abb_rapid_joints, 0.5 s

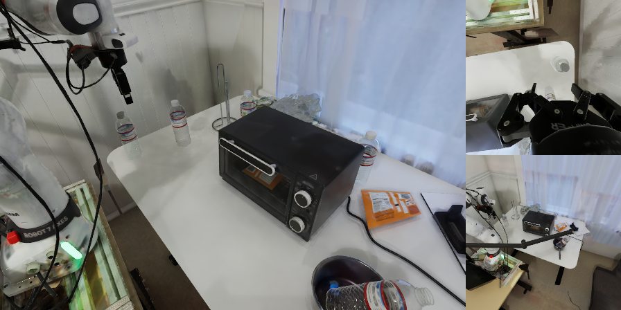R joints -1 -23 44 -147 18 127 36, 302 288 260, 0 -2 -100, 9 100 -2, 87. Camera 153 -582 632, 42 66 -62, 82 -57 -6
MoveAbsJ [-0.8,-23.1,44.3,-146.7,17.8,127.3,35.9], vmax, fine, tool0;
g_MoveTo 87.3;

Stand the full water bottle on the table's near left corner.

MoveAbsJ [-5.6,-26.9,30.6,-145.6,14.4,121.6,20.1], vmax, fine, tool0;
g_MoveTo 87.4;
